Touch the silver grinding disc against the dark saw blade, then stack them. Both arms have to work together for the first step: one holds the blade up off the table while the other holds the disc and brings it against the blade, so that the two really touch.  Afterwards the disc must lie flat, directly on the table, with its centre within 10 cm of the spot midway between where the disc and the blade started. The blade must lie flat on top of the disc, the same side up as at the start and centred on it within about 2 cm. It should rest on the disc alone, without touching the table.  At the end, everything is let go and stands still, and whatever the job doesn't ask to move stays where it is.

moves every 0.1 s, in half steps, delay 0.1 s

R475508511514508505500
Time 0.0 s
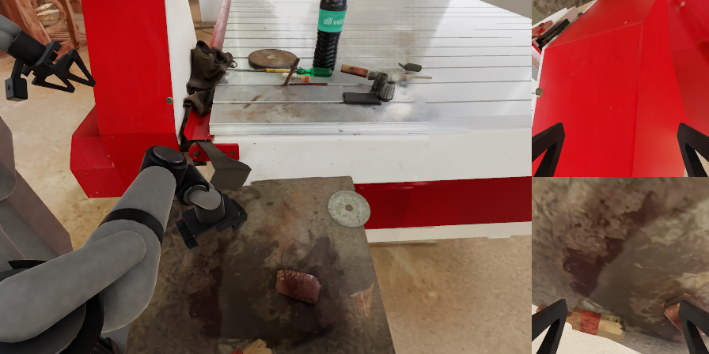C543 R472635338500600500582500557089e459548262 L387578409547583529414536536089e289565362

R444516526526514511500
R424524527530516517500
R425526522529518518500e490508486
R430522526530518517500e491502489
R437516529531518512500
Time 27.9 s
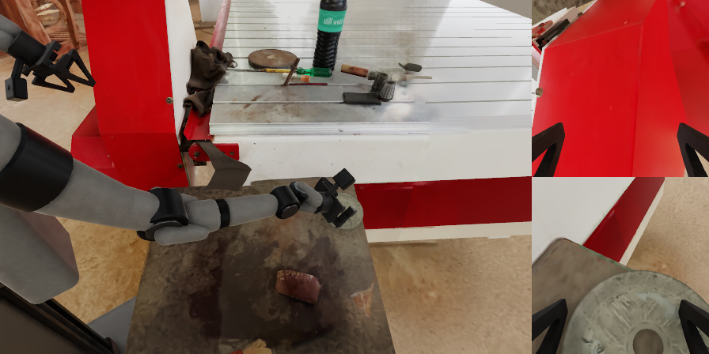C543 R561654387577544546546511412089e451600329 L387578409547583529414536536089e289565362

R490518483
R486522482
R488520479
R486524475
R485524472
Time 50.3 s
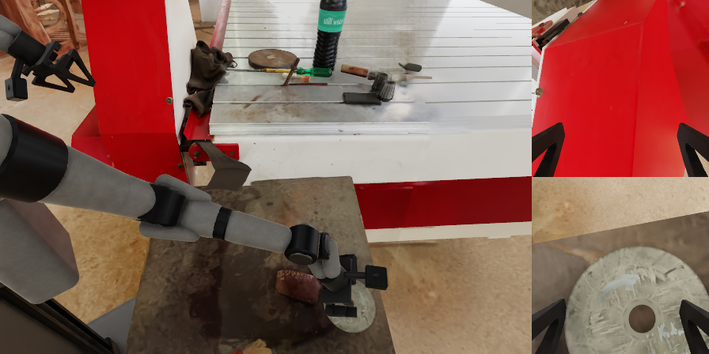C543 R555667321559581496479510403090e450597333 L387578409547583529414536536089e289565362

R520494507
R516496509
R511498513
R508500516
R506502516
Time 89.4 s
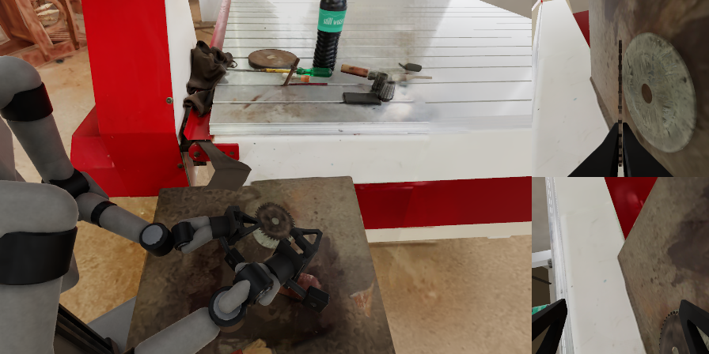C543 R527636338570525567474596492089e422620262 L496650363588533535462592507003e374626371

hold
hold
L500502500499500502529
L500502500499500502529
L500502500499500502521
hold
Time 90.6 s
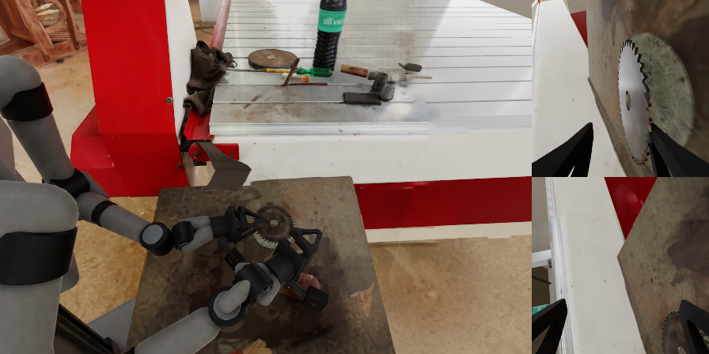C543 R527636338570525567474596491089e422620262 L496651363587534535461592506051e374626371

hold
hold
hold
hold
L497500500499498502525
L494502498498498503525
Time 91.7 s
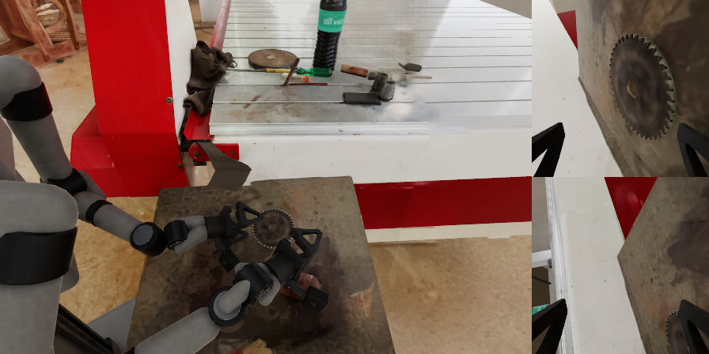C543 R527636338570525567474596491089e422620262 L492650361584541536455589503089e372626372

L477504494e494496518
L482492494505506489500
L480482498510512475500
L484490496507510483500
L492504497
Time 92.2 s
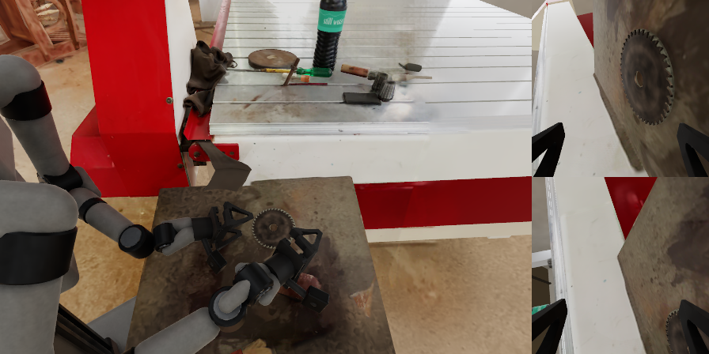C543 R527636338570525567474596491089e422620262 L486648360589531534464593509089e368625376

L499502494
L502498494
L501500496
L501500496
hold
hold
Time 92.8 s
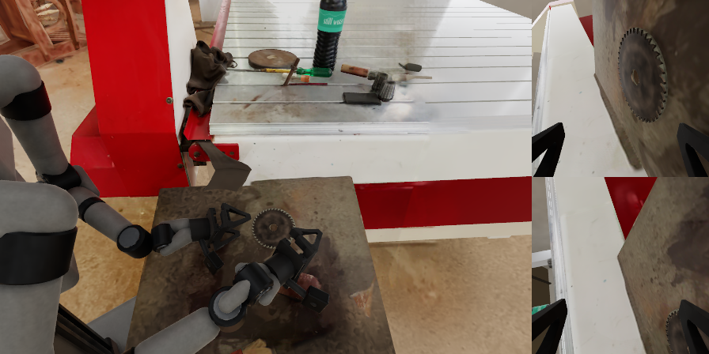C543 R527636338570525567474596491089e422620262 L486648360589530533465593510089e367625377

hold
hold
hold
hold
hold
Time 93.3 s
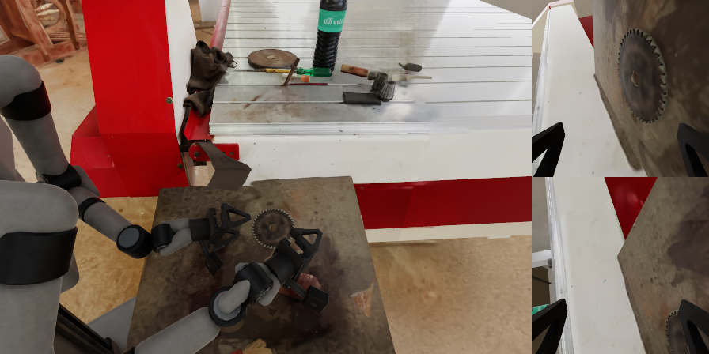C543 R527636338570525567474596491089e422620262 L486649359589531533465593510089e367625377

hold
hold
hold
hold
hold
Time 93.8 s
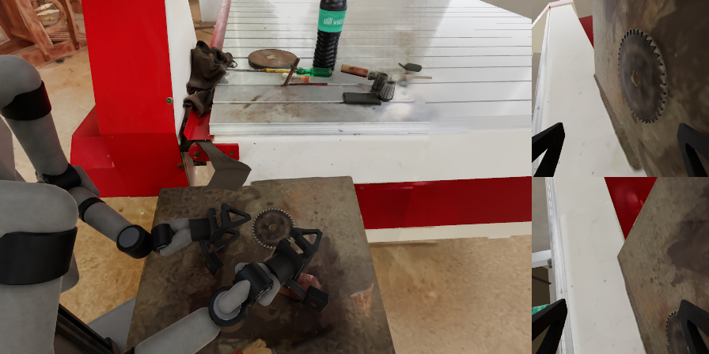C543 R527636338570525567474596491089e422620262 L486649359589531533465593510089e367625377

done
